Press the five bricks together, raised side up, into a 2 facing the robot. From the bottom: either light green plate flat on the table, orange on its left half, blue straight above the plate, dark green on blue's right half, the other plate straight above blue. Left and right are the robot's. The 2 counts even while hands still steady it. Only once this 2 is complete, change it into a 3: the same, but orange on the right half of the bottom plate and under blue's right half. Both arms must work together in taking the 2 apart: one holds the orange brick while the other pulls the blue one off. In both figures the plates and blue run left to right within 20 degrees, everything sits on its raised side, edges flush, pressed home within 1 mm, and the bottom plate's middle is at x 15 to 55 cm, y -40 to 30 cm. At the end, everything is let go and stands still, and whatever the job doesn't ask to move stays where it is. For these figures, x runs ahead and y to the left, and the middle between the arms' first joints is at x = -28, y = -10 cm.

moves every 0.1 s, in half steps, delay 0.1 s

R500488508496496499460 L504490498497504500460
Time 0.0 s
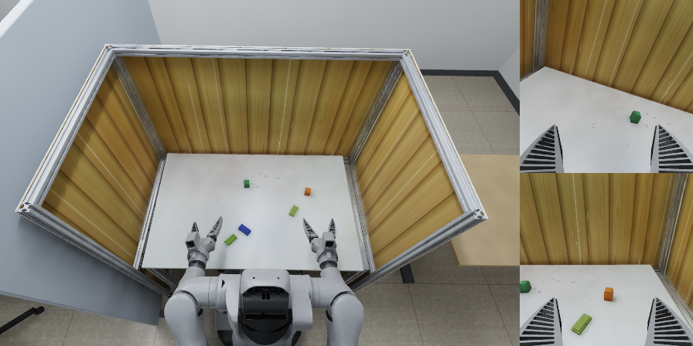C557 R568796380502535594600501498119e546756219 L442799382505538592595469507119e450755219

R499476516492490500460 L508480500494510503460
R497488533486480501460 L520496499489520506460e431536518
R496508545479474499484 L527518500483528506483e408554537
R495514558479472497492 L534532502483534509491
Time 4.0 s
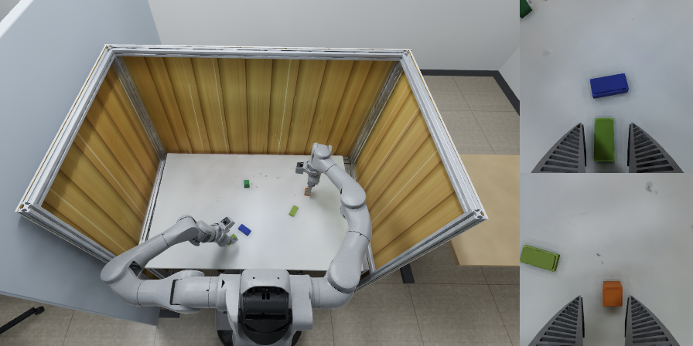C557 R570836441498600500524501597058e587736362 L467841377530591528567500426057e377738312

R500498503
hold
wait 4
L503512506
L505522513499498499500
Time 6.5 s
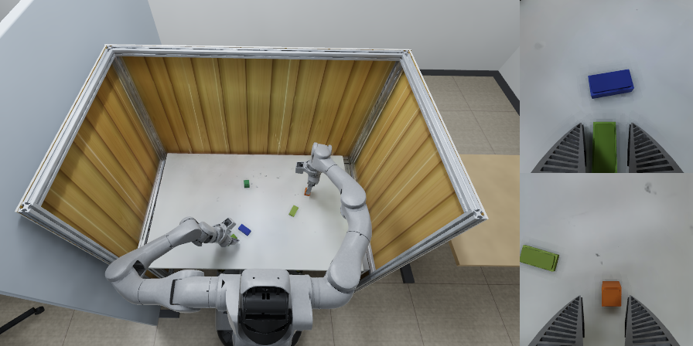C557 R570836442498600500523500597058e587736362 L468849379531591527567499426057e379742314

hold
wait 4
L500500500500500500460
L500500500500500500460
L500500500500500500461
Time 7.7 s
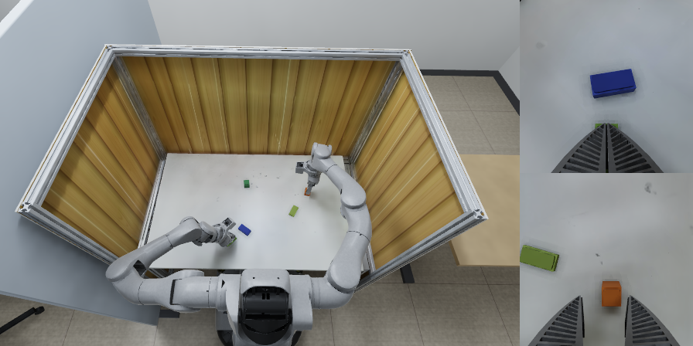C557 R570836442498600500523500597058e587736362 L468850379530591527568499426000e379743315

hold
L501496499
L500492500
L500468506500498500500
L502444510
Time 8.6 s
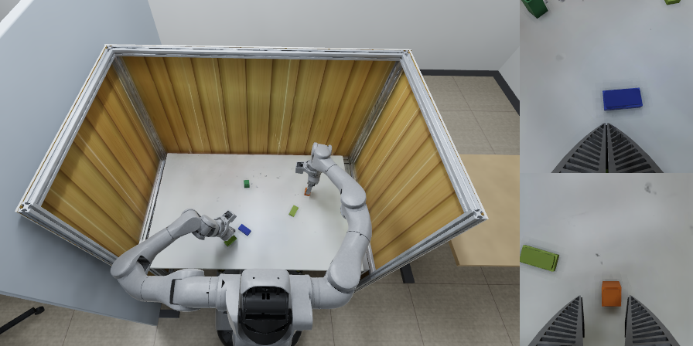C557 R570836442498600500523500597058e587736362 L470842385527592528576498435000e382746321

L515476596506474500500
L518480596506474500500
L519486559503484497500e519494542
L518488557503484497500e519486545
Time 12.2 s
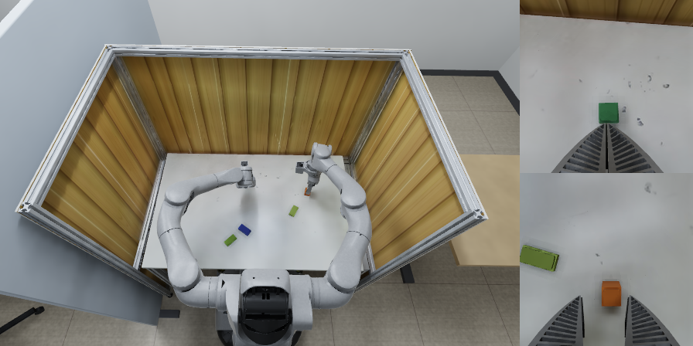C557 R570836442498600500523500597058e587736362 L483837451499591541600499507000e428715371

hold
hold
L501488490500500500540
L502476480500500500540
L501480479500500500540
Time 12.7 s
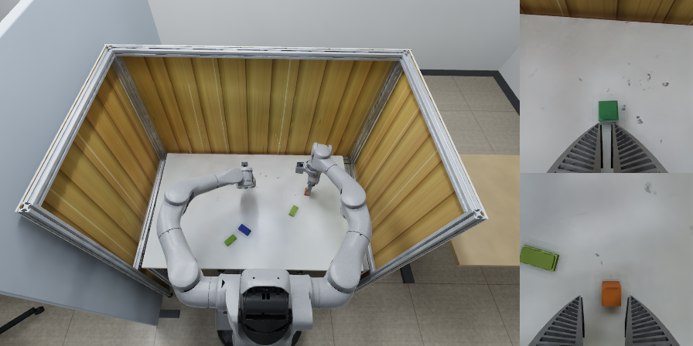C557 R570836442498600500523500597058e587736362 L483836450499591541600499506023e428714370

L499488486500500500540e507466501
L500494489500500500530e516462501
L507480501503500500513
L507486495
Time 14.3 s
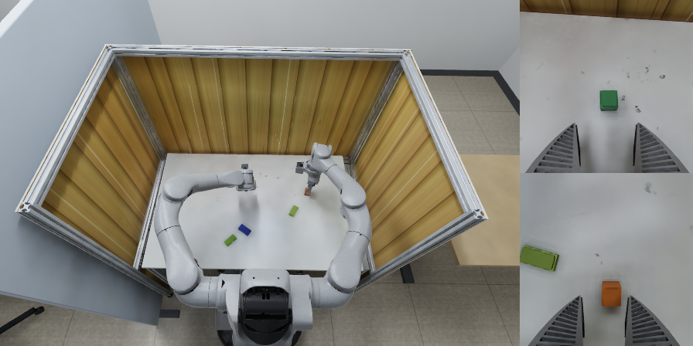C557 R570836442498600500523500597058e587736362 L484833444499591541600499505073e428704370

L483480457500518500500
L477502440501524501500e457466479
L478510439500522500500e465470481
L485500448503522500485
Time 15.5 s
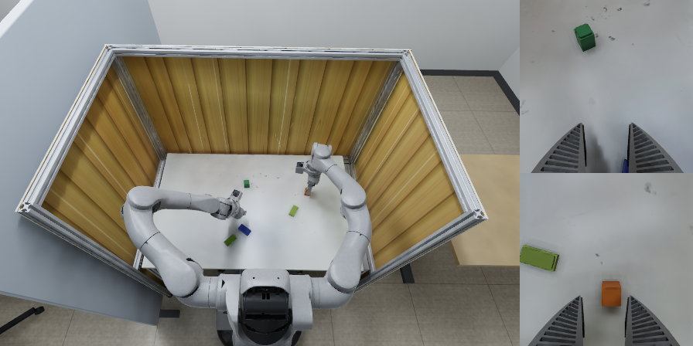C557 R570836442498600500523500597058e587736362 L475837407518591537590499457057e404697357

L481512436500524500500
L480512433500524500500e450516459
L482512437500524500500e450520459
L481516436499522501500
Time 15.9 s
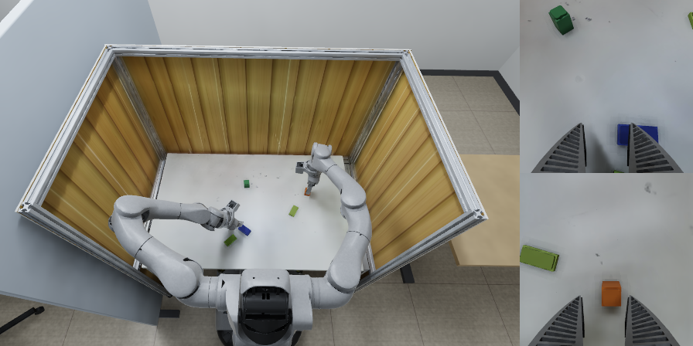C557 R570836442498600500523500597058e587736362 L472840394525591533581499441057e396698350

L482514445499518501500
L487508455500516500500
L487506467500512500500
L491504478500508500500
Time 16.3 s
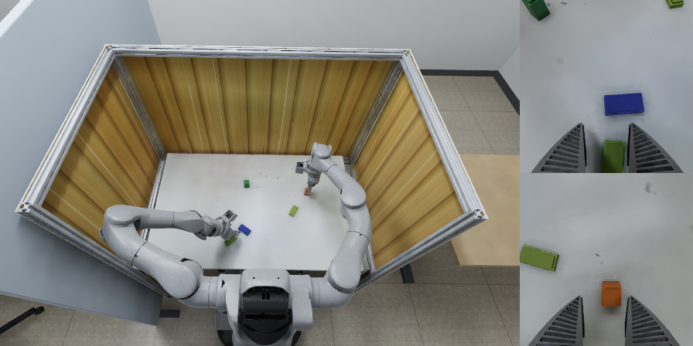C557 R570836442498600500523500597058e587736362 L469842385528591530574499433057e391700345

L494506483500508500500e484514482
L494510483499506501500e485516484
L491514481499504501500
L492514482499504501500
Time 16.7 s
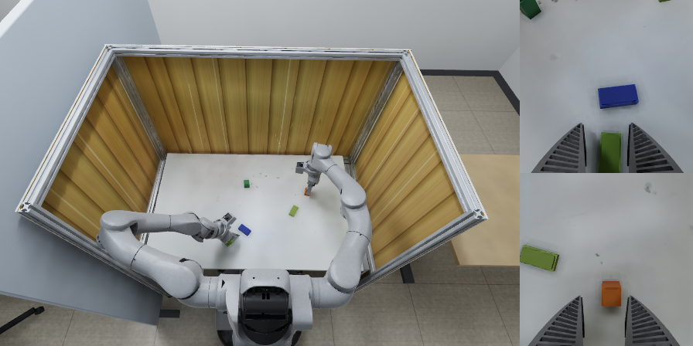C557 R570836442498600500523500597058e587736362 L469843382530591529571499429057e388702342

L494510483499504501500
L494510486
L494510486500504500500
L494510489500506500500
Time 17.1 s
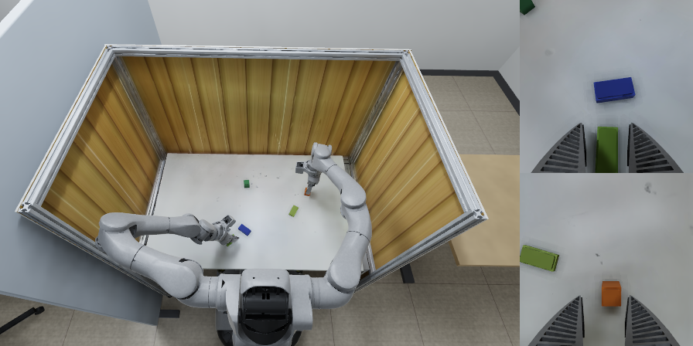C557 R570836442498600500523500597058e587736362 L468844380530591528569499428057e387703341

L495506493
L494502497
L493504499
L494504500
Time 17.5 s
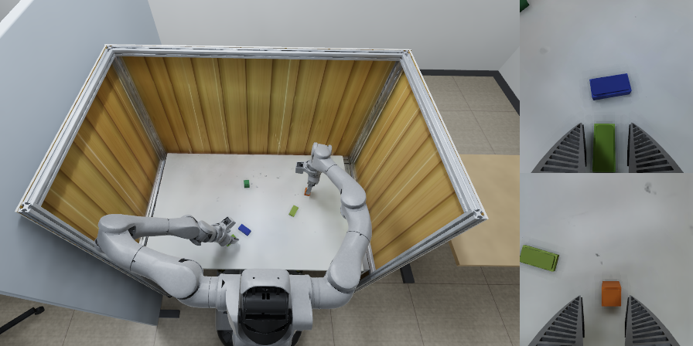C557 R570836442498600500523500597058e587736362 L468845378531591527568499426057e386704340

L494502500
L496502499
L496502499
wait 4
L499510501
L497518503
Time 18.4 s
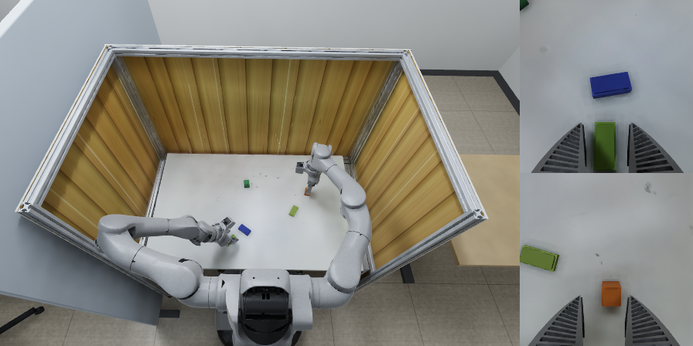C557 R570836442498600500523500597058e587736362 L467846378531591527568499426057e386704340

L500518503500502500500
L503510500
L506508500
L504510501
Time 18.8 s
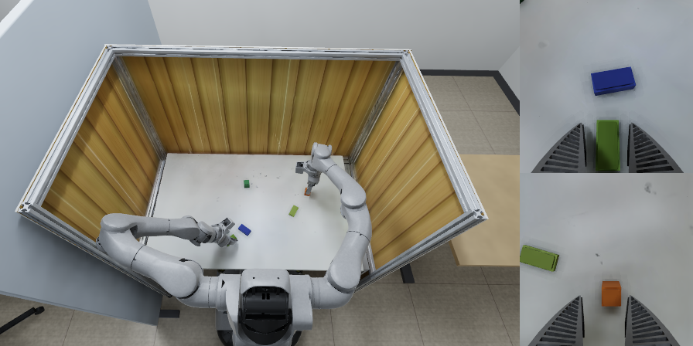C557 R570836442498600500523500597058e587736362 L467849378530591527567500426057e387705342

L503512500
L503508500
L504506501
L504508501
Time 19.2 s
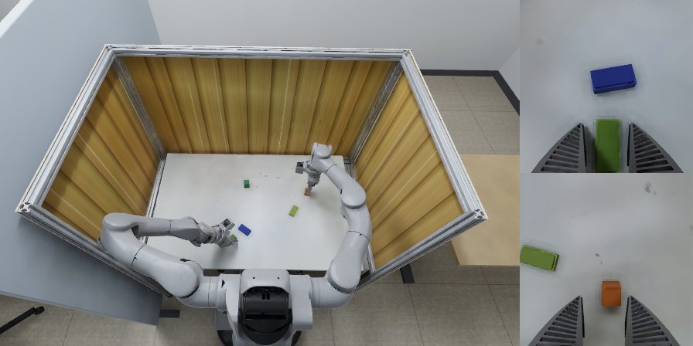C557 R570836442498600500523500597058e587736362 L466850379530591527567500426057e388706343

L506506500
L504502501
L503500503
L504498501
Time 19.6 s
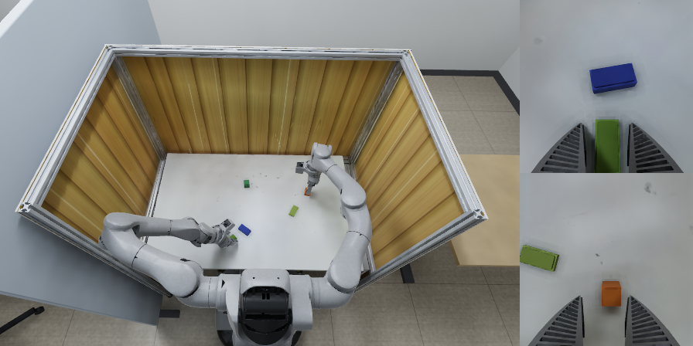C557 R570836442498600500523500597058e587736362 L467851379530591527567500426057e388707343

L504498501
L504498501
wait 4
L501500499500500500460
L501500499500500500460
L500500500500500500462
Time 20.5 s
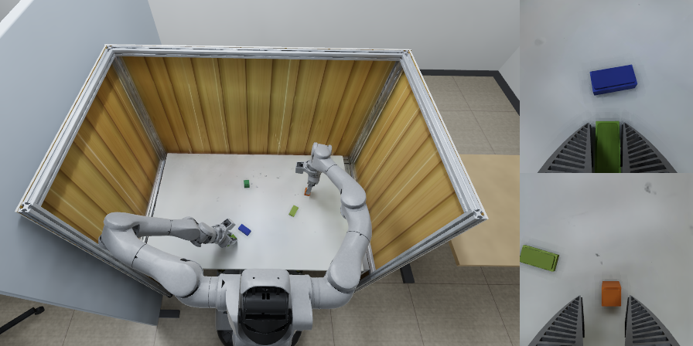C557 R570836442498600500523500597058e587736362 L467851379531591527567500426034e388707344

L500500500500500500471
L500500500500500500471
L500500500500500500471
L500496500
L500492500
L500468506500498500490
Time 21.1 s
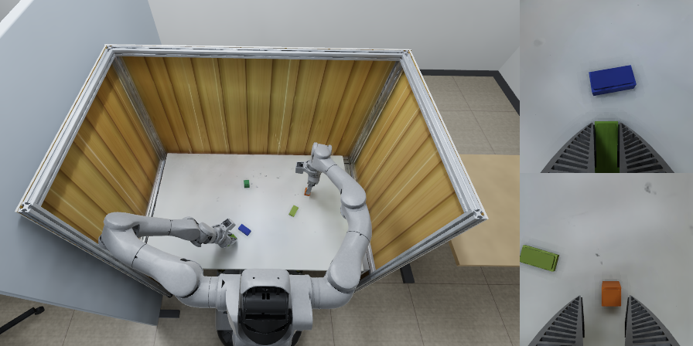C557 R570836442498600500523500597058e587736362 L468850379531591527567499426029e388705343

L499446510499496501490
L506450541501488501490
L511466568503480500490e515488519
L513480569501478501490
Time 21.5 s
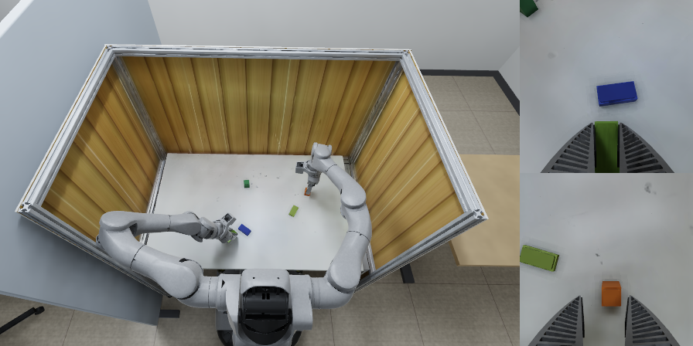C557 R570836442498600500523500597058e587736362 L469841386529591530573499432029e389702344

L511494562499476501490
L512500566499476501490
L513502569499476501490
L509504546501486501490e522512526
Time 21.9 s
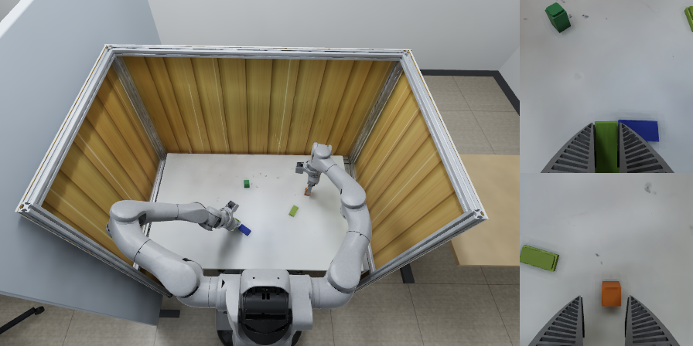C557 R570836442498600500523500597058e587736362 L472839400523591534584499446029e395701351

L509504546501484501490e522516523
L509506555499478501490
L514502570499476501490
L509502546500484500490
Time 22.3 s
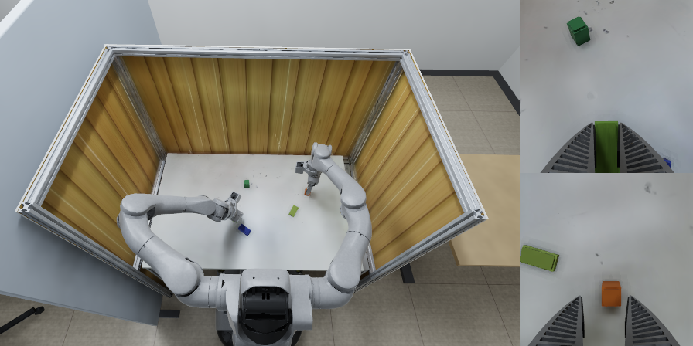C557 R570836442498600500523500597058e587736362 L474839410518591537590499456029e401702356

L510502548500484500490
L512500560499478501490
L516498574501476501490
L510502548501486501490e530512520
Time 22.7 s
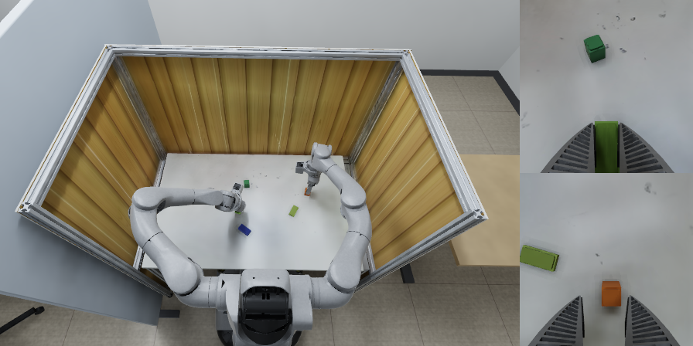C557 R570836442498600500523500597058e587736362 L477838423512591539596499472029e409703362

L509502546500484500490
L511502556499478501490
L515500572500476503490
L513502548500484500490
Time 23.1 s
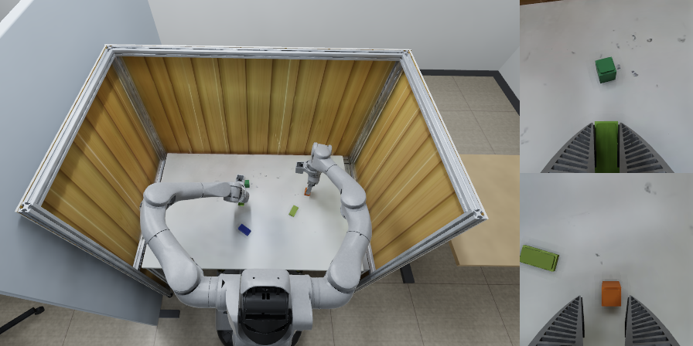C557 R570836442498600500523500597058e587736362 L480837435506591540599500486029e417705366

L512502546500484500490
L510500551500482500490
L512498552501484501490
L507502539499486501490e553498514
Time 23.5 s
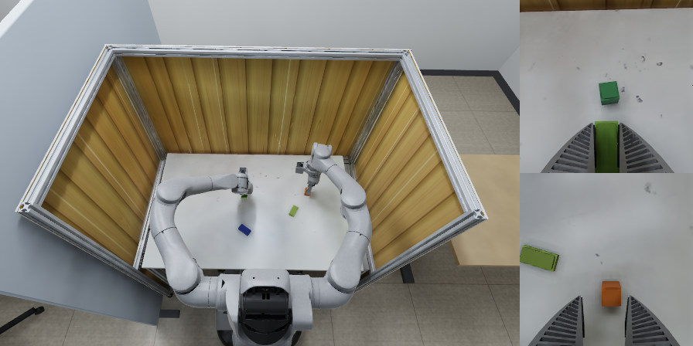C557 R570836442498600500523500597058e587736362 L482837443502591541600499496029e425707369

L507502531500490500490e547492511
L508494532503492500490
L508496527501494501490
L504502520501494501490
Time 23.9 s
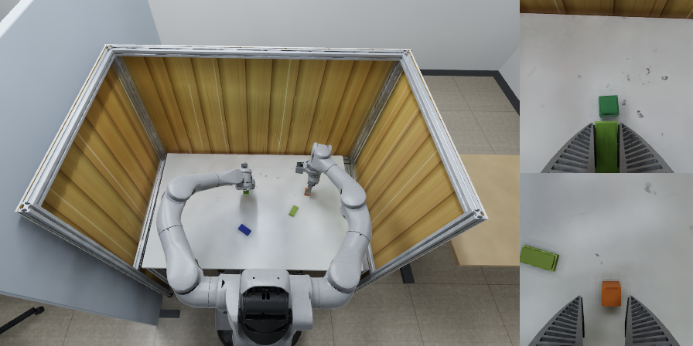C557 R570836442498600500523500597058e587736362 L483837450499591541600500504029e433707371

L503508511
L502506510500496500490e526496502
L502504510e527494503
L504494520501496501490
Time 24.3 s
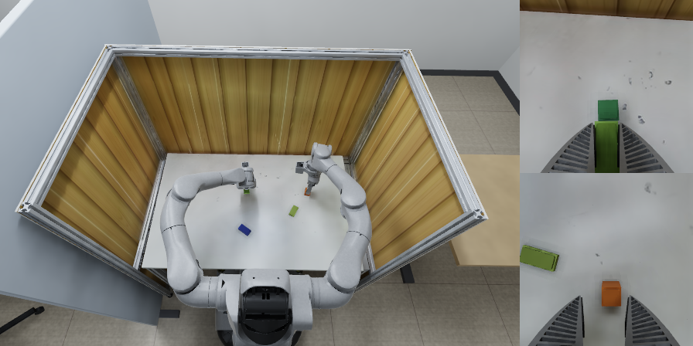C557 R570836442498600500523500597058e587736362 L484839451498591540600500506029e437708372

L503496517
L502502510
L501504501
hold
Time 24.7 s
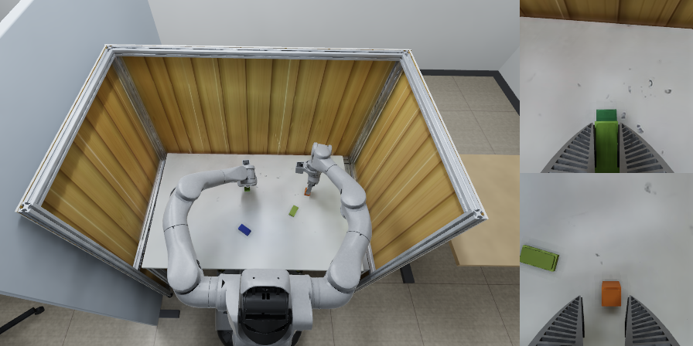C557 R570836442498600500523500597058e587736362 L484838454496591541600500508029e440708372

hold
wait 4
L499500507
L498500514
L498500517
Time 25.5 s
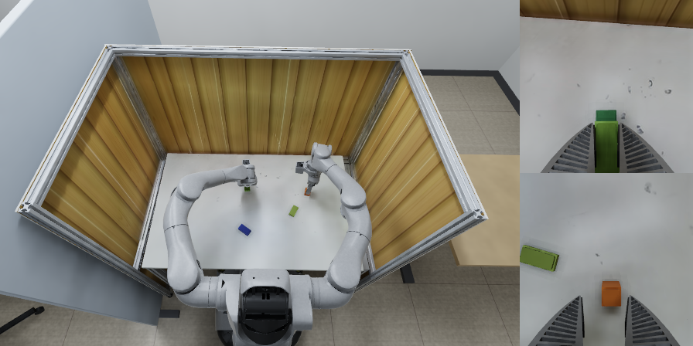C557 R570836442498600500523500597058e587736362 L484839455496591541600500508029e441708372

L498502517
L501502514499502499490
L500502511
L499502507
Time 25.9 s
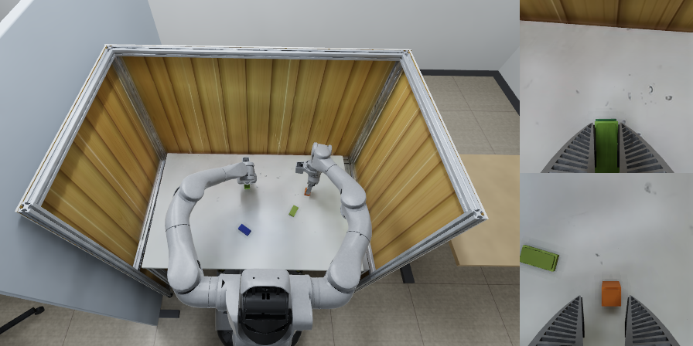C557 R570836442498600500523500597058e587736362 L484839458497591540600500507029e443709372

L497504503
L499504501
L499504501
L500504500
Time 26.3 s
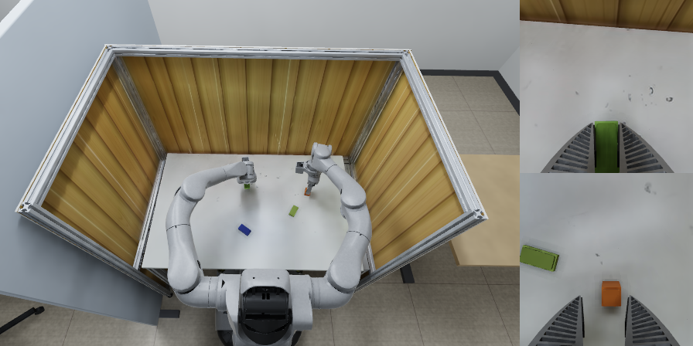C557 R570836442498600500523500597058e587736362 L484839459498592540600499507029e443710372

L497506500
L499504501
L497502503
L497500503
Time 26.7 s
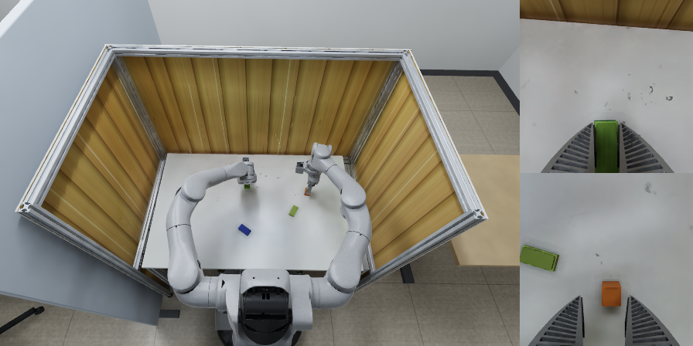C557 R570836442498600500523500597058e587736362 L484840458498592540600499507029e444710372

L496500502
hold
L497502500
L499502501
L499502501
L499504501
L499504501
L500506500
L500506500
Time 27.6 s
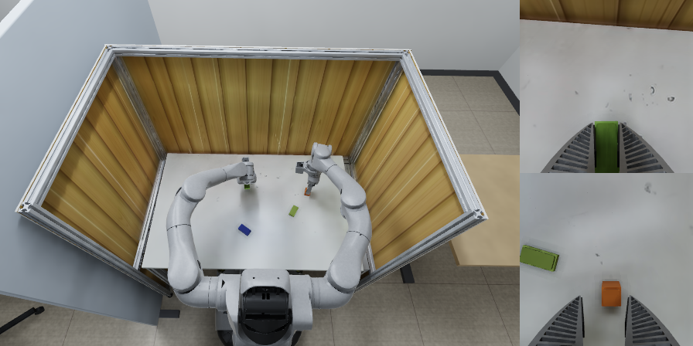C557 R570836442498600500523500597058e587736362 L484841459497591540600500507029e444711372

L501506499
L501506499
L501506499
L501504499
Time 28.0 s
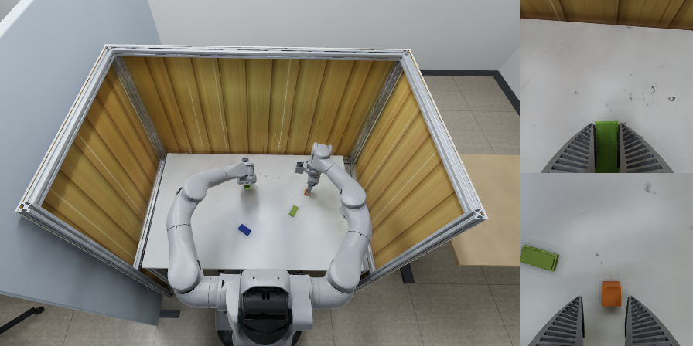C557 R570836442498600500523500597058e587736362 L484841459497591540600500507029e443710372

L501504499
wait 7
L500486492500508500490
L501470484500514500490
L499468472500526500490
L499476466500536500490
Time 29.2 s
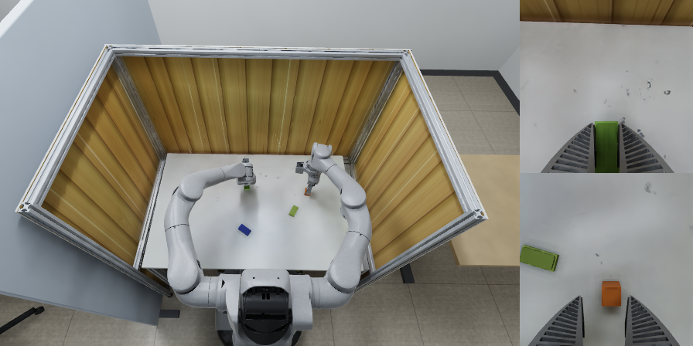C557 R570836442498600500523500597058e587736362 L484839456500591540600500500029e441708372

L497484459500538500490
L497486459500538500490
L497490456499540499490
L497490459499540499490e451484485
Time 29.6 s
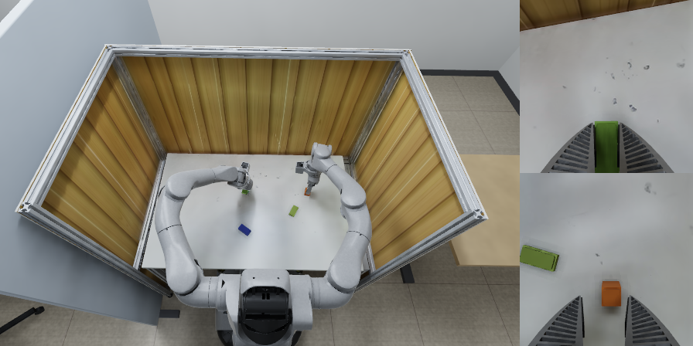C557 R570836442498600500523500597058e587736362 L484837447513591538595500468029e431701370

L497490459500538500490e453486486
L495494455500536500490
L495494455500538500490
L496492458499540499490
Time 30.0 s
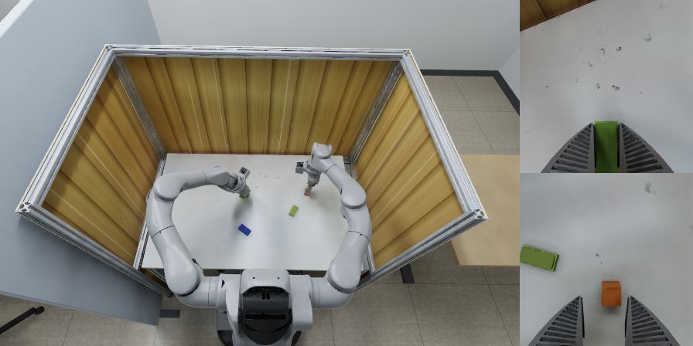C557 R570836442498600500523500597058e587736362 L484836438523591534582500443029e423698367

L497492459497538500490
L497492459500538500490
L497492459500538500490e470492486
L499490460500538500490
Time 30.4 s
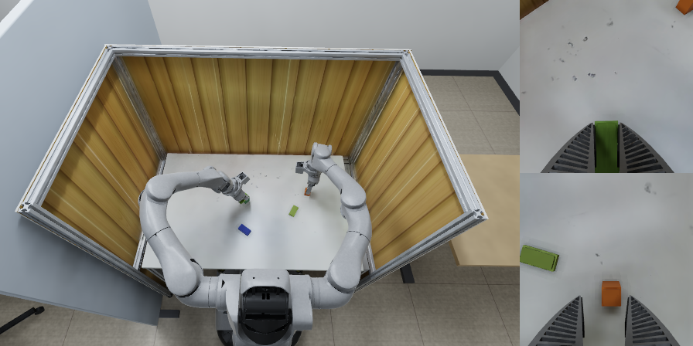C557 R570836442498600500523500597058e587736362 L484835430532591525562500422029e419695365

L496494458500538500490
L498494458500538500490
L503488462501538499490
L503488462501538499490
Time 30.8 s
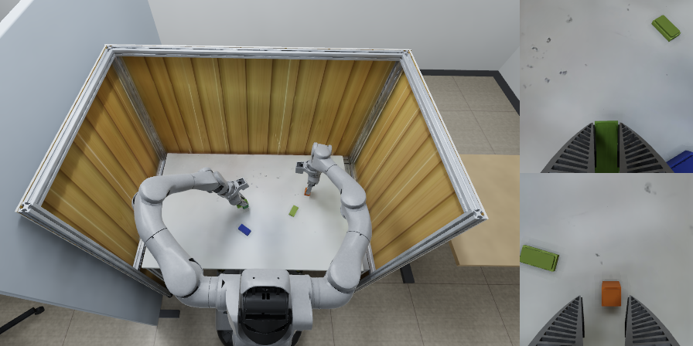C557 R570836442498600500523500597058e587736362 L483835422536592516541500409029e415694363

L503490462500538497490
L501490463500538497490
L501490463501538499490
L502490466501538499490e490502496
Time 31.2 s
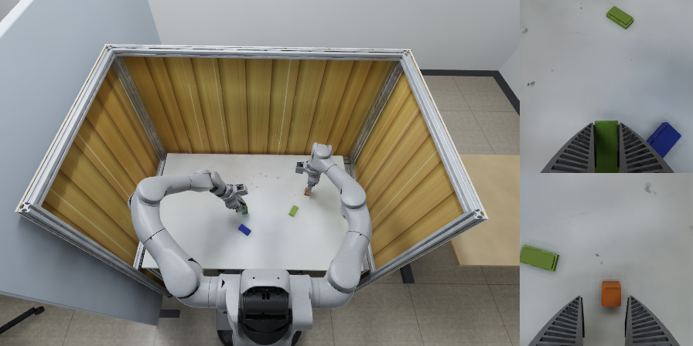C557 R570836442498600500523500597058e587736362 L482834412540592504510499401029e414693362

L503490462500540500490e490506496
L500496459500538500490
L500496459500538500490
L500496459499538499490
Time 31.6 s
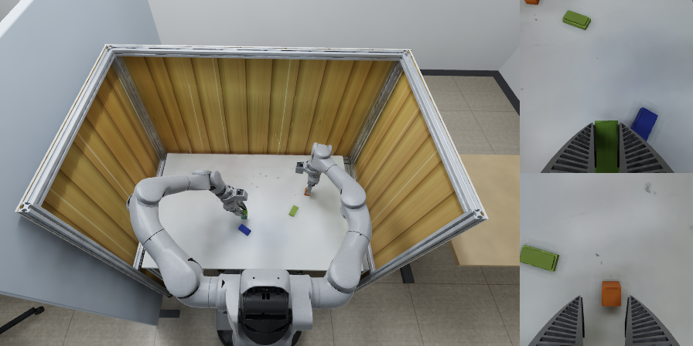C557 R570836442498600500523500597058e587736362 L482833404539592493485499401029e413693361

L501494463501540499490
L501494463501538499490
L502496477500522500490
L502496483500520500490
